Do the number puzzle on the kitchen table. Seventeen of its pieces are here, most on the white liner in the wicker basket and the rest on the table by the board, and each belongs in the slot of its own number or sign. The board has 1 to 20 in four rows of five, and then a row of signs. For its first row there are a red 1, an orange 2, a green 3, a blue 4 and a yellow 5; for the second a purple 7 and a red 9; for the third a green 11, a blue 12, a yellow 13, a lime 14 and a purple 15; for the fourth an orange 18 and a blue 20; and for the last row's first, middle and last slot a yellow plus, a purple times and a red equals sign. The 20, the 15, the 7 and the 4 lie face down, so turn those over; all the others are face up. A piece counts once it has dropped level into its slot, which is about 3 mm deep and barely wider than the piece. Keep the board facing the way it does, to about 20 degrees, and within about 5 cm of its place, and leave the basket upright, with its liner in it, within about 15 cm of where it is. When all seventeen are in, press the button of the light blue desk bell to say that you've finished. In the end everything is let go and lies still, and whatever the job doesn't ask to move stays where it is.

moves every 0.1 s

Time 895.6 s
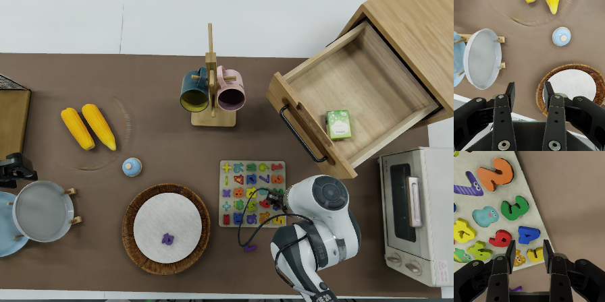C581 R545704228493599484591500459039e586578142 L396628250500600491594503534039e400580139

hold
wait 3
R500505500
R500509500
R500511500
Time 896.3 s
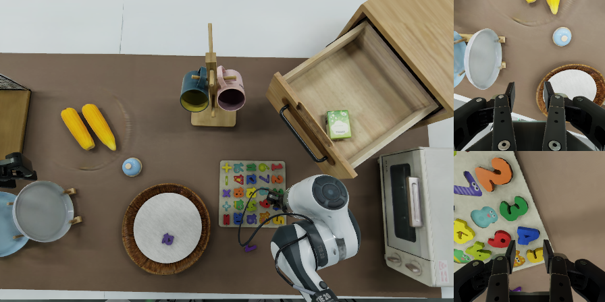C581 R545705228493598484591500459039e586579142 L395628250500600491594503534039e400580140

R499512501
R499512502
R499512503
R499511504
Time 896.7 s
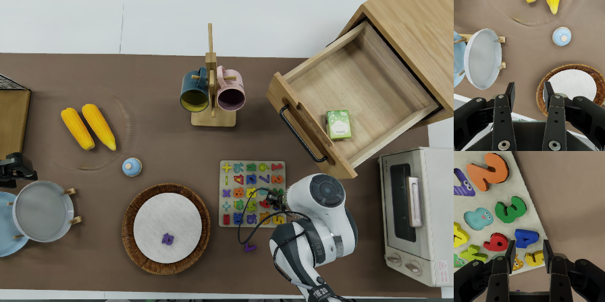C581 R545708227493598482591499459039e585579144 L396628250500600491594503534039e400580140

R499510504
R499509503
R499508503
R499506503
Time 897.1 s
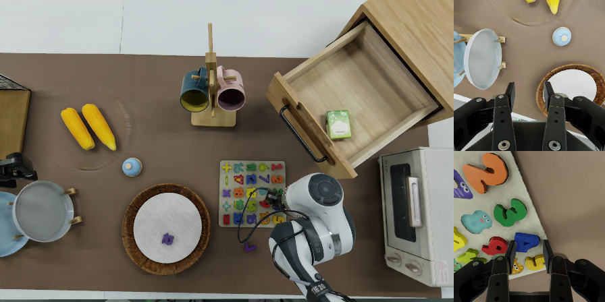C581 R545710227493598482591499459039e585579145 L396628250500600491594503534039e400580140

R499505503
R499504502
R499504502
R499503501
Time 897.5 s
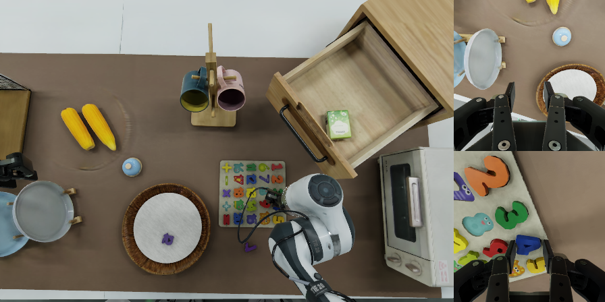C581 R545710228493598484591500459039e585580146 L396628250500600491594503534039e400580140

R500502500
hold
hold
hold
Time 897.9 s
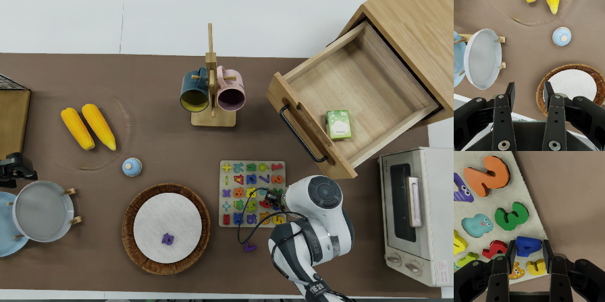C581 R545711228493599484591500459039e585580146 L396628250500600491594503534039e400580140

hold
hold
R500499500500500500461
R500499500500500500461
R500499500500500500463
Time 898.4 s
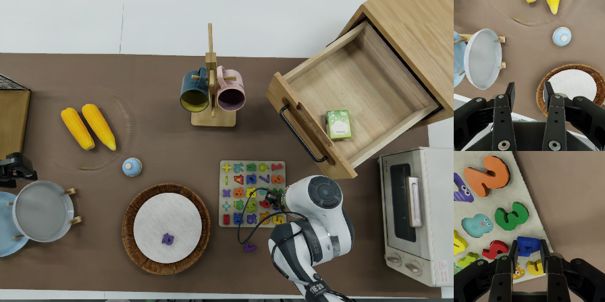C581 R545711228493599484591500459032e585580145 L396628250500600491594503534039e400580140

R500499500500500500469
R500499500500500500469
R500499500500500500469
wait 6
R500492500 L505506497500500501508
R500485499 L510513493500500501508
R499482495 L520528485501500502507
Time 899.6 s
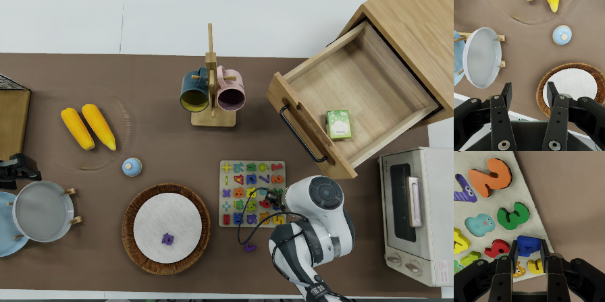C581 R545709229492599486591501459032e585579144 L397630249499599490594504534047e401580138

R498481490498500500490 L529541479502500502500
R498491489 L541556471504500503500
R499500490 L548565464506500503500
R500507492 L550570459506512503500
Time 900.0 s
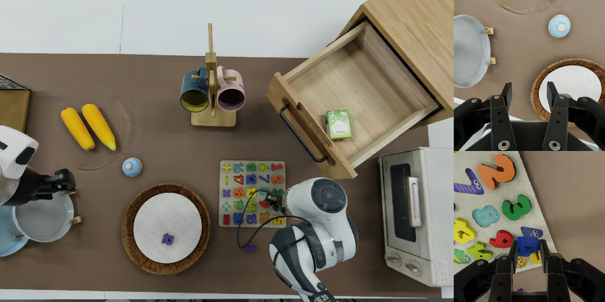C581 R544706227492599485591501459032e586578142 L409645243496599490595507532047e406580130

R501509493 L548570457506525503500
R501509495 L541563461505542502500
R500508497 L535555465503554500500
R499507499 L530547471501561499500
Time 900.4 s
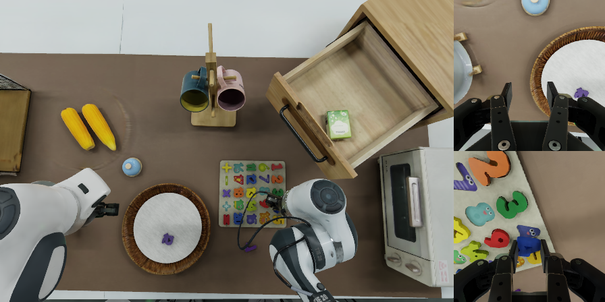C581 R545707226492598484591501459032e586578142 L422664231489599495599511491047e411581117

R499506499 L528542475499564498500
R499506500 L526539479498566498500
R499506500 L525537480497567499500
R499506500 L525537481496567500500
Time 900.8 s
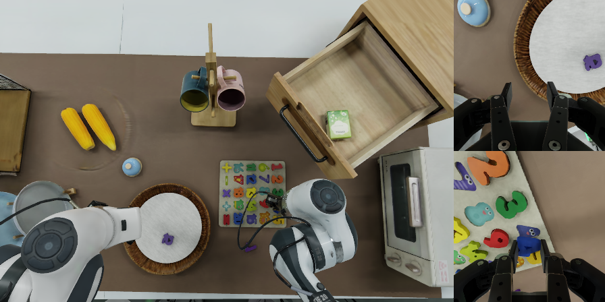C581 R545708226492598484591500459032e586579142 L430676224487599498572508431047e410581112

R499506500 L525537481496567501500
R498504501 L526538481495565502500
R498502501 L527539480494563502500
R498500502 L525537482495554501500
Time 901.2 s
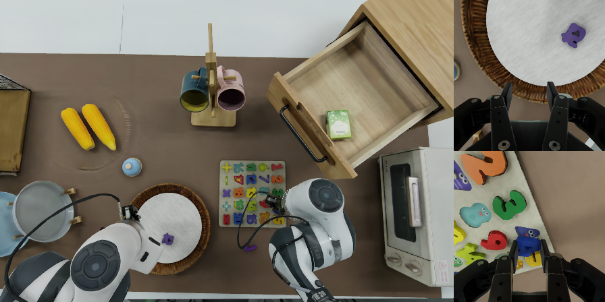C581 R545709225493598483591500459032e585579143 L438687217483599502516505401047e407581110

R498499502 L524536485495546501500
R499499502 L520531489496535500500
R499499502 L517527491496527500500
L514520494497518499500
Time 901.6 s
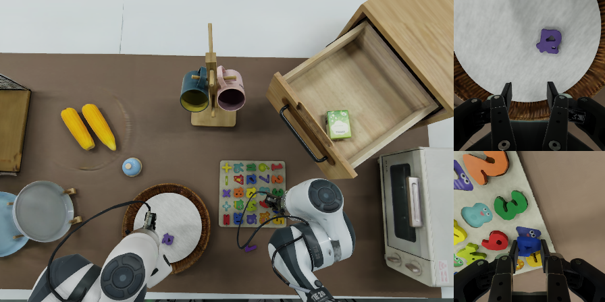C581 R544709226493598484591500459032e585579143 L443695212482598504482500402047e406581112

L511515497498513499500
L508510500499508499500
L506507501500506499500
L505505502500504499500
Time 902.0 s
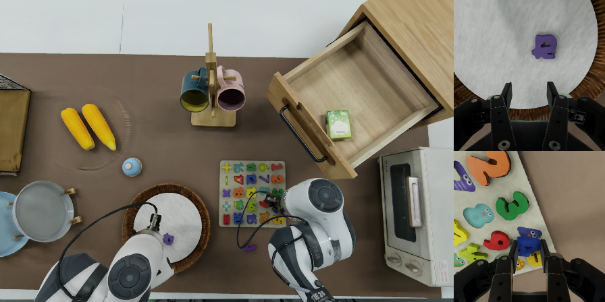C581 R544709226492598484591500459032e585579143 L445697211482598503476499403047e406581113

L505504501500503498500
L505504501500503498500
L505504501500503498500
L504504501
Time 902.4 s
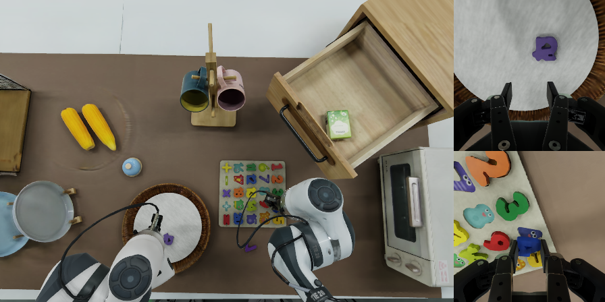C581 R544709226492598484591500459032e585579143 L445698211483598504474500404047e406580113

L502503501
hold
hold
hold
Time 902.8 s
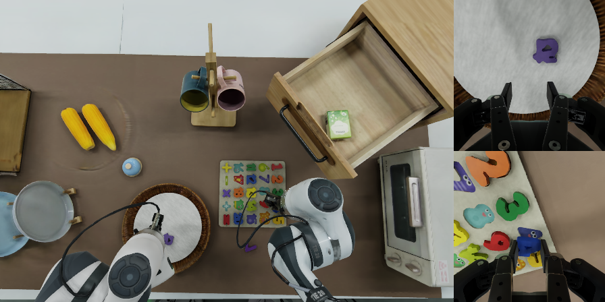C581 R544709226492598484591500459032e585579143 L446698211484599504473499404047e405580114

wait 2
R502501501500501500490
R503502504500503500490
R503503504
R502503504
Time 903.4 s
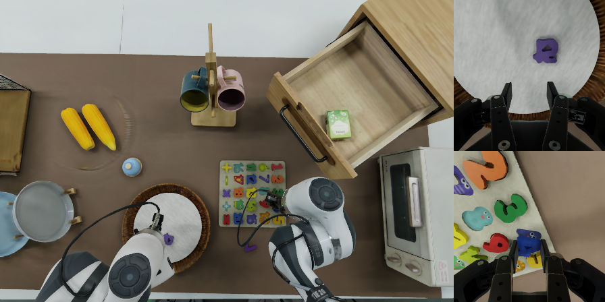C581 R545709227492598484590500457032e585579144 L446698211484599504473499404047e405580114

R501503503
R500503503
R500502503
R500502503
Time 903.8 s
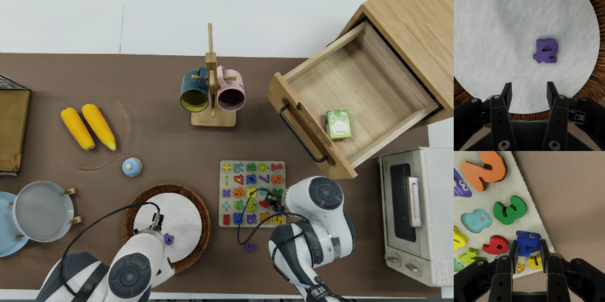C581 R545710227492598483590500457032e585579144 L446698211484599504473499404047e405580114

R501502503
R501502503
R501502503
R501502502
R501501502
hold
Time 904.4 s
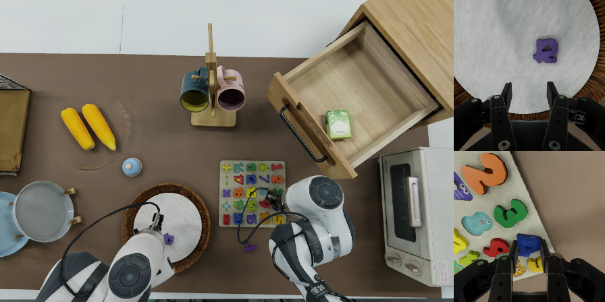C581 R545710228492598484590500456032e585579145 L446698211484599504473499404047e405580114

hold
R501500500
R500500500
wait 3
R500500500500500500514
R500500500500500500509
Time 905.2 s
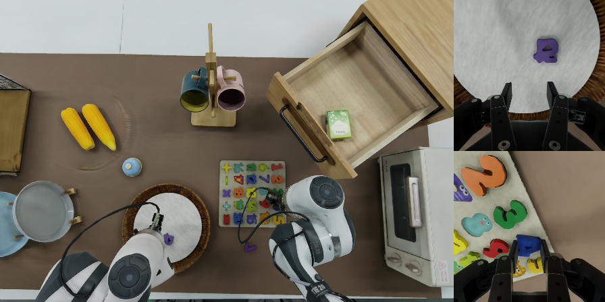C581 R545710228492598484590500456035e585579145 L446698212484599504473500404047e405580114

R500500500500500500509
hold
hold
hold
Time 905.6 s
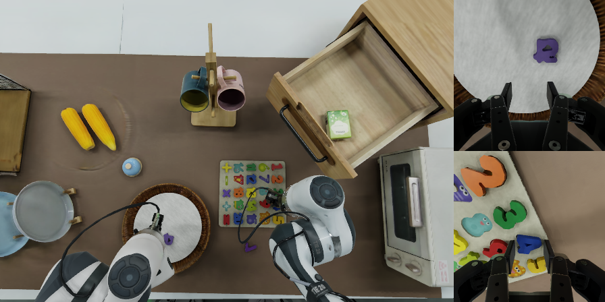C581 R545710228492598484590500456041e585579145 L446698212484599504473500404047e405580114

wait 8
R500497500
R500494500
R500492500
R500490499501500499500
R500489498503500498500
R501489497505500497500
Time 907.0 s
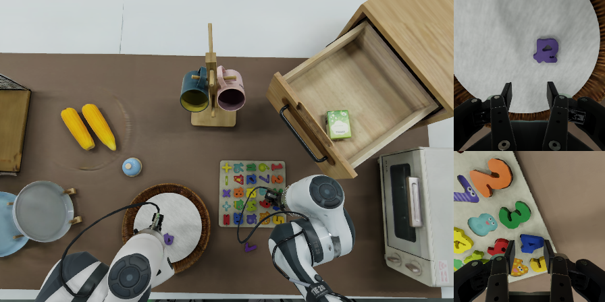C581 R544709229492599485590501457041e585579145 L446698212484599504473500404047e405580114

R502490497507500496500
R505492496509500495500
R507496494510501494460
R508498492510501493460
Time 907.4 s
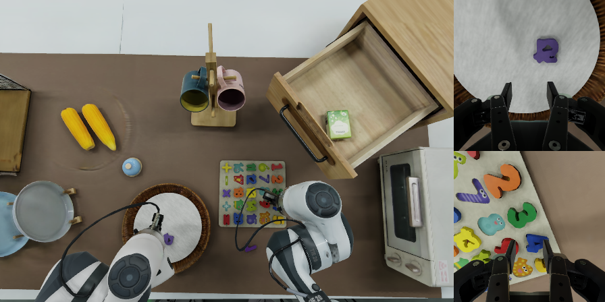C581 R543708230494600492590502457030e585579142 L446698212484599504473500404047e405580114

R507500491509501494462
R507501492507500495478
R507501492506500496495
R508501493505500496500
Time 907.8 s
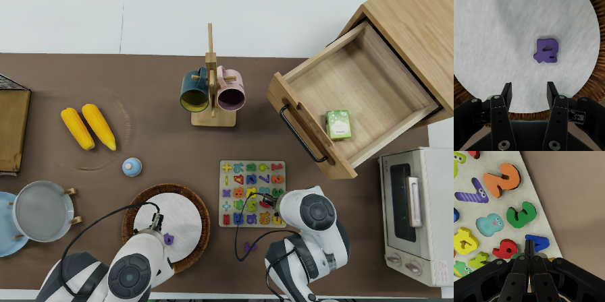C581 R543709230497600497590502457000e585578141 L446698212484599504473500404047e405580114

R507501494504500496500
R507501494503500497500
R506500494502500497500
R506501494502501497500
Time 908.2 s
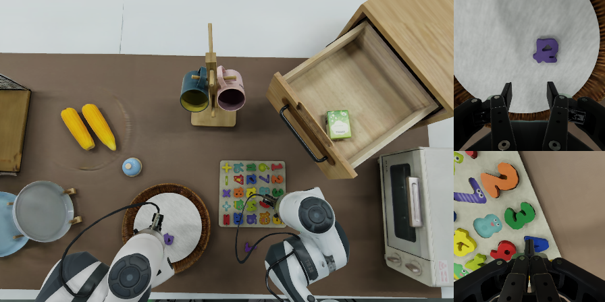C581 R543710230497600499590502457000e585578141 L446698211484599504473499404047e405580114

R506501494502501497500
R506502494502500497500
R506502494502500498500
R506502494502500498500
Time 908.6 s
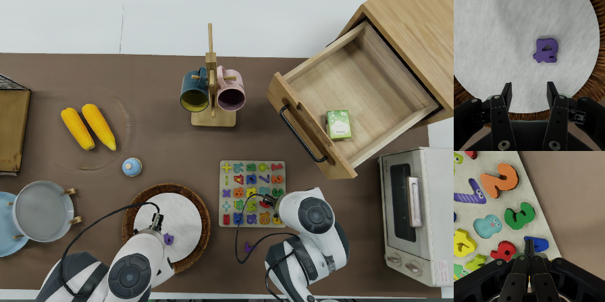C581 R543710230498600499590502456000e585578141 L446698211484599504473499404047e405580114

R506502494
R506502494
R506502493
R506502493
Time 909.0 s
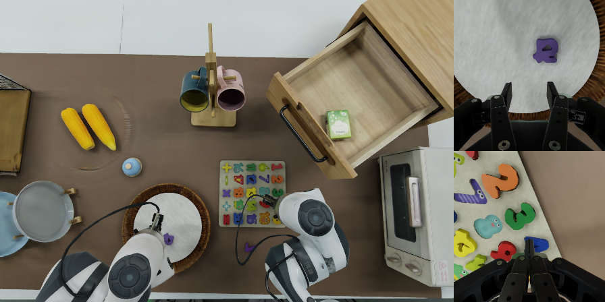C581 R543710230498600501590502457000e585578140 L446698211484599504473499404047e405580114

R506502493
R505502494
R504502496
R503502498
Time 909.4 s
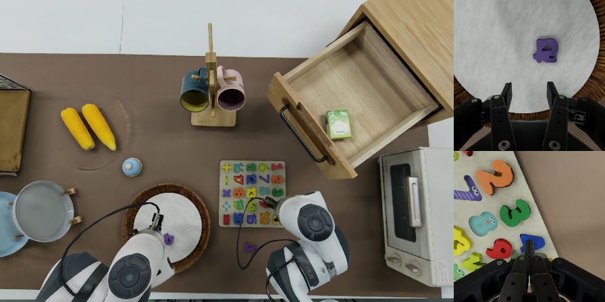C581 R544710228499600501590501456000e585578138 L446698211484599504473499404047e405580114

R502502499
R501502500
R501502500
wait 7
R500493500499500500540 L505502494
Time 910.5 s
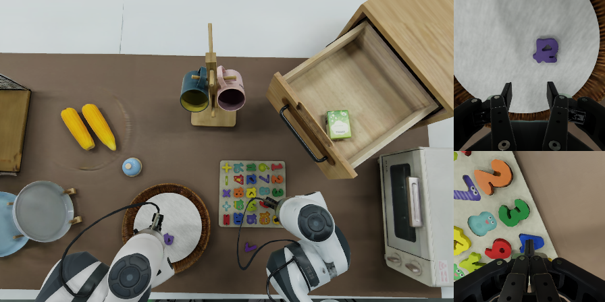C581 R544710228499600501590501456001e585578138 L446698211484599504473499404047e405580114

R500485500499500501540 L510505488
R489469499499501516540 L514509482
R477454499500502532528 L517512478
R471447500500502543515 L515514479
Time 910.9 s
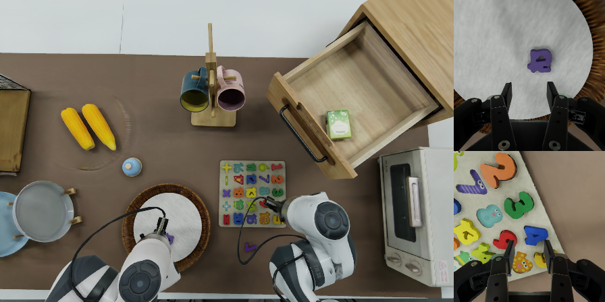C581 R541706227483599498587514453042e587577135 L449700208482598504473499404047e406580114

R476451502503501539500 L510511485
R474452500503501543500 L508512489
R474462499503500534500 L506509493
R468459500503500543500 L506510494
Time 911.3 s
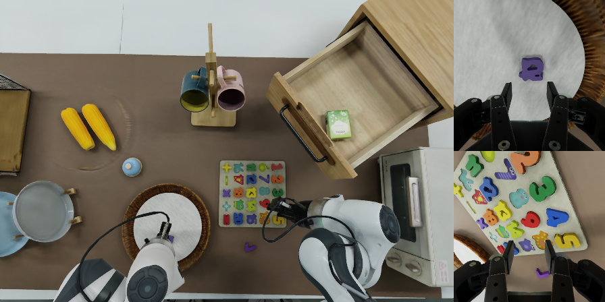C581 R537697226447585500574546450044e591576130 L450702205481598503473498404047e406580113

R463454501502501551500 L506511495
R460447503502502560500 L506512496501500497500
R462445508502503563500 L506513497501500497500
R466449513503503557500 L506514498501500497500
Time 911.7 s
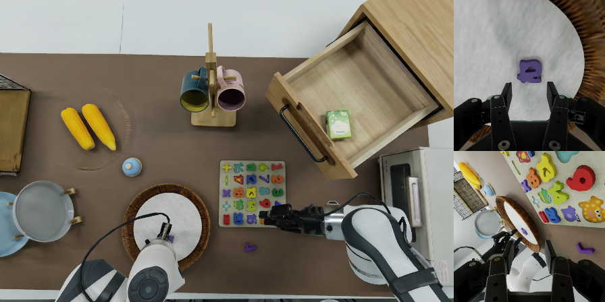C581 R525685221409542500536577447044e593577133 L450703204481598504473498404047e406580113

R470456518503504549500 L506514498
R475464520504504537500 L506514499
R478469520504503528500 L505514499
R484473521504503519500 L505513499
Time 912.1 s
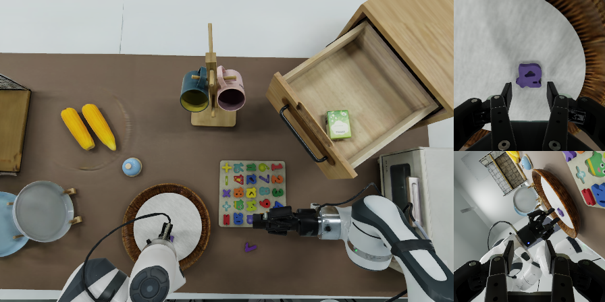C581 R518677221400506501505584446044e591579145 L450705204482598504473498404047e406580114

R488475522505503513500 L504512500
R492479522505503508500 L504510500
R494482521505503506500 L503509500
R495485520505503504500 L503508501
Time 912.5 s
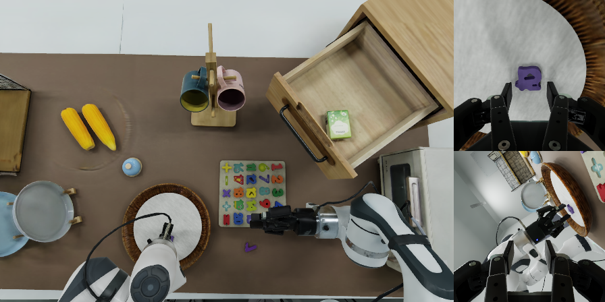C581 R517675221400500502499584446044e591580147 L451706204482598503473498404047e406580115

R495486520505503504500 L503507501
R496487520505503503500 L503506500
R496487519505502503500 L502504499
R496490516504501503500 L502502499
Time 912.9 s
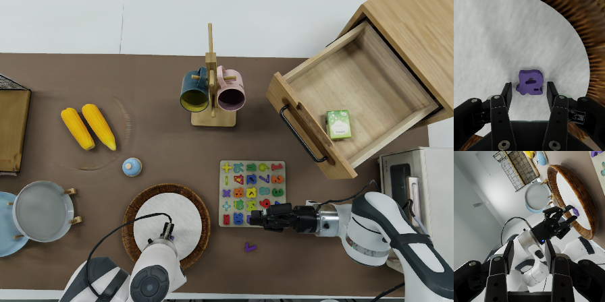C581 R517673223400498503497585448044e591580147 L451708204483599504473499404047e406580116

R496495510
R497499506
R499502502
hold
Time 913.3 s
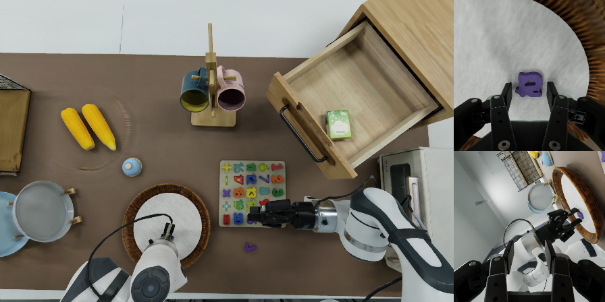C581 R516671226400496503495586450044e590580149 L452708204484599504473500404047e406580116

hold
R501499499
R501498499
R500498498
R500499498
R500499498
R501499499
R501499499
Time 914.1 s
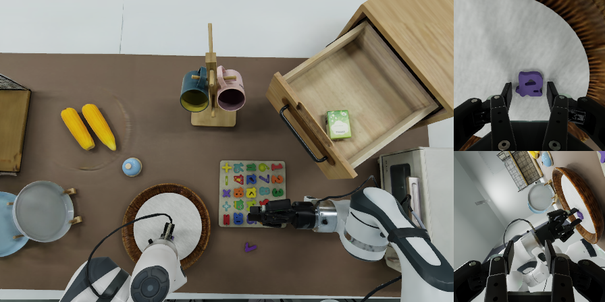C581 R516672226400496503495586450044e590580150 L452708204484599504473500404047e406580116

R501499499 L499499500500500500460
R501499499 L499499500500500500460
R500499498 L499499500500500500460
R500499499 L499499500500500500467
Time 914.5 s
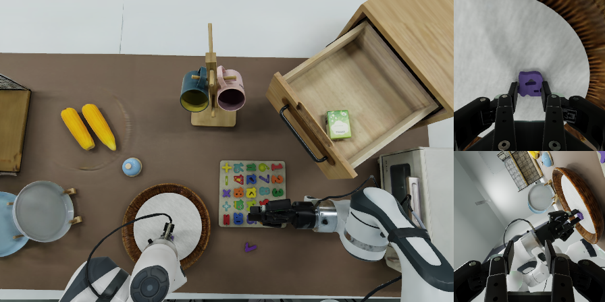C581 R516672226400496503495586450044e590580150 L452708204484599504473500404033e406580116

R500499499 L500500500500500500467
R500499498 L500500500500500500467
R500499498
R500499498
hold
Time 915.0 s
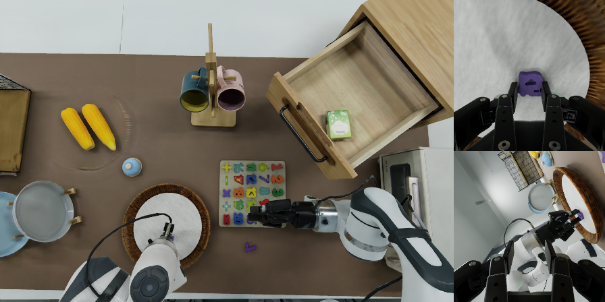C581 R516671227400496503495587450044e590580149 L452708204484599504473500404033e406580116

hold
hold
hold
L500492500
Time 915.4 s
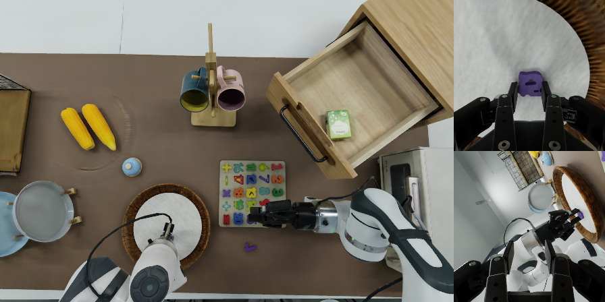C581 R516671226400496503495586450044e590580149 L452708204484599504473500404033e406580116

L500484500
L509468502497496491490
L518454502494492483490
L535451505489487470490
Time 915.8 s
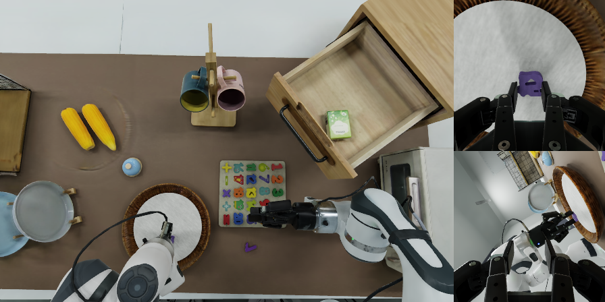C581 R516671226400496503495586450044e590580149 L455700205494600501479500402033e404580114

L547453507485483462490
L555463508481482457490
L557471509478483455490
L559477512475485454490
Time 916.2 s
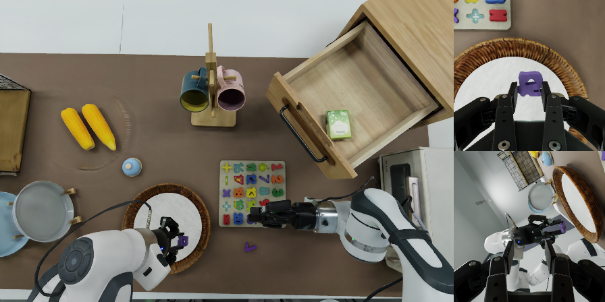C581 R516671226400496503495586450044e590580149 L469688207538592487497487401033e399580116

L559480516474487453490
L559481524474491452490
L559481532475494451490
L555482542479498452490
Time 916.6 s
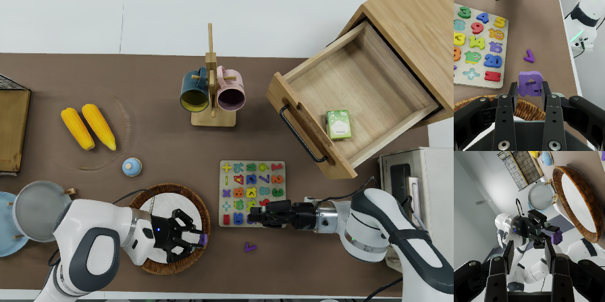C581 R516671226400496503495586450044e590580149 L485680209577557472495462408033e401580132

L551484550483499454490
L544487554487500460490
L538490555489500466490
L533491549492500474490
